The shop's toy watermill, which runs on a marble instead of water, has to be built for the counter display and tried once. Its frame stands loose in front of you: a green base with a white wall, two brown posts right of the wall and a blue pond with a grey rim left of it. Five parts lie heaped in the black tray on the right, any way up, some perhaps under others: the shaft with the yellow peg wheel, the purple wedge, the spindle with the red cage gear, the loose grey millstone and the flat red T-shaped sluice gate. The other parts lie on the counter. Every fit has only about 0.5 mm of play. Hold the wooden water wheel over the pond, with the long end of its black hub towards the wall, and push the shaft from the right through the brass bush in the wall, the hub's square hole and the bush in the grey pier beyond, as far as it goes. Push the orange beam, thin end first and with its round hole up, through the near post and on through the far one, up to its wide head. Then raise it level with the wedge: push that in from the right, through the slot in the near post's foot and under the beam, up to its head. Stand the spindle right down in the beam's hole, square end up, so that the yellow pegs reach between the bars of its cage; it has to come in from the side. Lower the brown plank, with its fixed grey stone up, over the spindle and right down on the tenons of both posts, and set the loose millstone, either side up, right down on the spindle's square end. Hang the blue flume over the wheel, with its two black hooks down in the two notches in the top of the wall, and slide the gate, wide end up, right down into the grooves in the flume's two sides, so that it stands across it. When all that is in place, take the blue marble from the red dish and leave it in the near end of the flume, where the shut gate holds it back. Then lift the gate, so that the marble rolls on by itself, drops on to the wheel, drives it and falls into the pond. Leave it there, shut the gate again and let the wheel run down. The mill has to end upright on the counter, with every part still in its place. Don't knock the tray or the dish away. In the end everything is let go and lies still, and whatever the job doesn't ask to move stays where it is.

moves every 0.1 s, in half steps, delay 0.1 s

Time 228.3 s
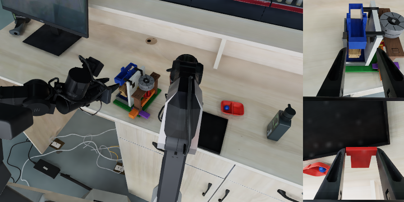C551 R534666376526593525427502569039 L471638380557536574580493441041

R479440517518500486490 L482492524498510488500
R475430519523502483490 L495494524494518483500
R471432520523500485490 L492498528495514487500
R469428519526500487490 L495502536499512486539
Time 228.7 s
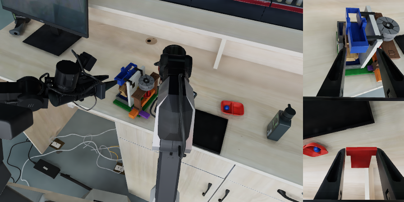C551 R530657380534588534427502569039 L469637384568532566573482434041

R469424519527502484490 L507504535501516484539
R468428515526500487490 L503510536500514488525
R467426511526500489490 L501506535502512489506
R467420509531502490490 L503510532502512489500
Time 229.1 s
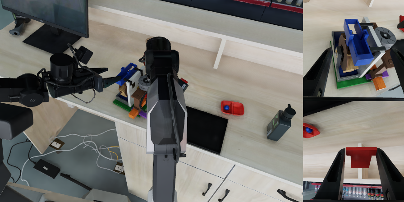C551 R524647384543578544429500570039 L471635388578522558562474426080

R465424507529502492490 L502510530502510491500
R464422501529502494490 L498508531502512491500
R463420499531502494490 L498504531506516489500
R467426497527502494490 L494506532506512491500
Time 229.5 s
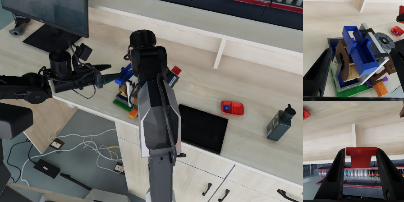C551 R517635386548567556430492571039 L472635393586514549551471419080

R483448495542530526490 L489510537508516488500
R497472495555560558490 L488506539511522485500
R505482493558568566490 L475510548513520485500
R507484493556568564490 L471514547514520487500
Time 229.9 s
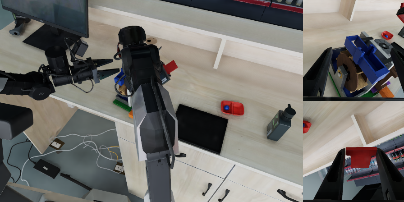C551 R514630386549563560468448579039 L470635398593501536535472411080

R507484493556568564490 L469514537514520489500
R507484494556566566490 L466514532514518491500
R505484495558566566490 L464514526515514493500
R507482494558568566490 L466516523515512495500
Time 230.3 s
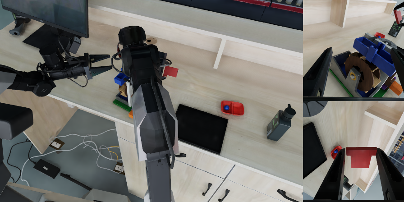C551 R513631386549563561538422550039 L465636403597490522519479404080

R507484493556568566490 L467516519515512495500
R507482493556568566490 L467516517513512495500
R507484493556568566490 L468516515512510498500
R507482493556568566490 L470516514512508498500
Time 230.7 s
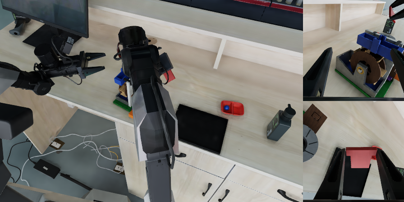C551 R514630386549563560584447488039 L459638405598485511509488401080

R484484513546538535490 L474514511510508498500
R460484535535510503490 L475516509510506500500
R457488529524502497490 L481512508506504501500
R452490524524502499490 L483510506506504499500
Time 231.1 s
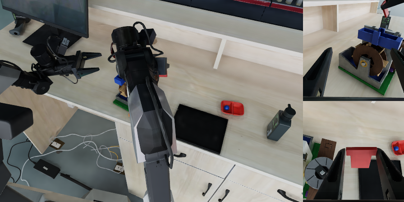C551 R508629391551554567586466462039 L455639406599484505504494400080

R446482527533504501490 L482510504508504498500
R455486517525502501490 L485512507
R452486514527502503490 L485512507504504501500
R444482516534504505490 L482510504506506501500
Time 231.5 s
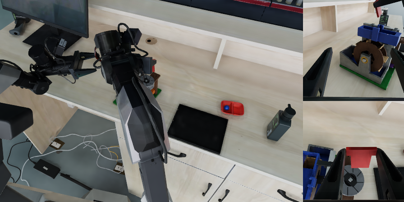C551 R499628396553541574585475453039 L453641406599483501500497400080

R455486507523502503490 L485508507
R457488501521502504490 L491504506
R463484497526504507490 L496504503
R460486496524502505490 L496504503
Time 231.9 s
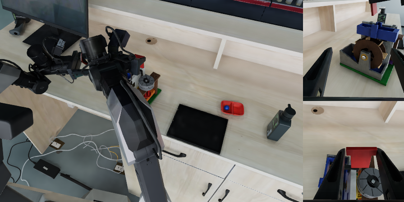C551 R489627398553530579585486449039 L451641406599483499499498400080

R474488495515502505490 L496504503
R481488496513502505490 L496504503
R485488495515502505490 L496504503
R484490493513502503490
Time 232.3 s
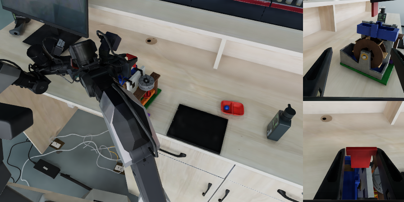C551 R483627398553524581585493447039 L451641407599483499499499400080

R488490492511502504490
R491486494511502506490
R493486493509502504490
R497492495507502503490
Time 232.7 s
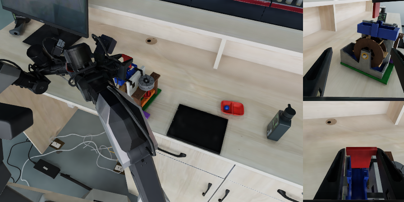C551 R480627398553521582584496447039 L451641407599483499499499400080

R503496493507502503490
R507496494
R507488494
R507482494
